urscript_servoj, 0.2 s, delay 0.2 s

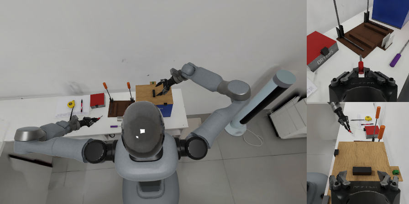R joints -140 -45 86 88 66 -7 -52, 495 -76 301, -2 70 -71, 100 3 0, 79. L joints 148 8 -50 -81 -68 -26 30, 391 421 61, 50 -57 -66, -75 -66 0, 13. Camera -182 -24 1323, 49 -2 -87, -4 -100 0
servoj([-2.4359, -0.7770, 1.5081, 1.5313, 1.1492, -0.1226, -0.9131]) # right
rq_move(56) # right
servoj([2.5888, 0.1313, -0.8758, -1.4194, -1.1801, -0.4619, 0.5171]) # left
rq_move(221) # left

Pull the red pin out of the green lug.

rq_move(57) # right
servoj([2.7444, 0.2394, -0.8776, -1.3482, -1.2847, -0.5654, 0.4683]) # left
rq_move(255) # left
